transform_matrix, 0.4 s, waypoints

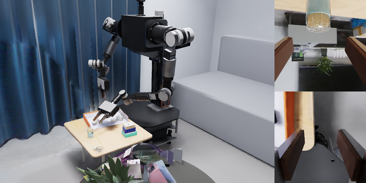R 347 -147 132, -1 0 -100, 0 -100 0, 33. L 558 171 103, 85 23 -47, -26 96 0, 53. Base. Camera 1197 1642 898, -52 -78 -34, -83 55 0
right matrix: 1.000 0.002 -0.008 0.347 0.003 -1.000 0.002 -0.147 -0.008 -0.002 -1.000 0.132; gripper: 0.033
left matrix: -0.450 -0.263 0.854 0.558 -0.124 0.965 0.232 0.171 -0.885 -0.001 -0.467 0.103; gripper: 0.053
base: 0.000 0.000 0.000

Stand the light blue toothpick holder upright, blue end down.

done
